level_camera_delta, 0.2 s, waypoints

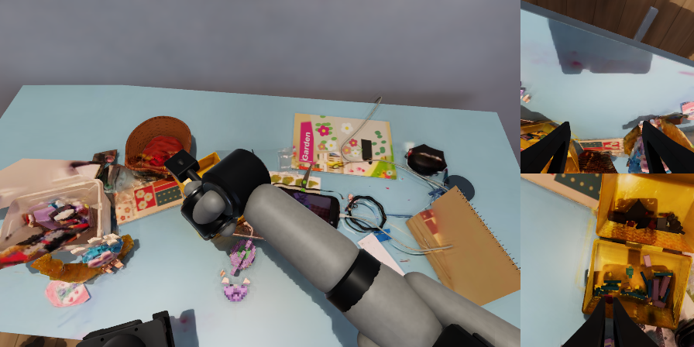R -86 522 209, -25 94 24, 70 0 72, 6. L -166 497 6, -9 94 33, -96 0 -27, 58. Camera 597, 1 87 49, 100 -1 0

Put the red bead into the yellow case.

R499511503500500500496 L500500500500500500501
